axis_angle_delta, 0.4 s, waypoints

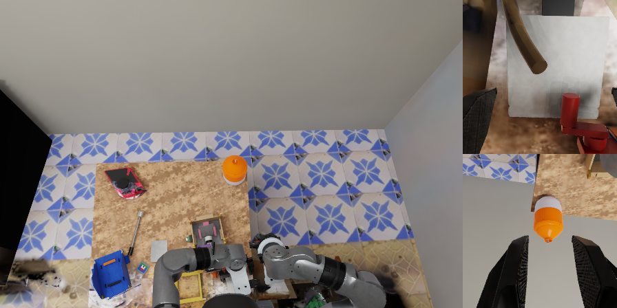R 246 -93 284, 50 8 -86, -16 99 0, 29. L 167 -27 26, -26 -6 -96, -23 97 0, 81. Camera 73 13 1146, 44 -3 -90, -3 -100 2

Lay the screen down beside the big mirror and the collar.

right position: 0.0 0.0 0.0; gripper: 2.8
left position: -0.3 0.0 -1.6; rotation: 0.21 -0.49 -0.85 1.0; gripper: 8.2
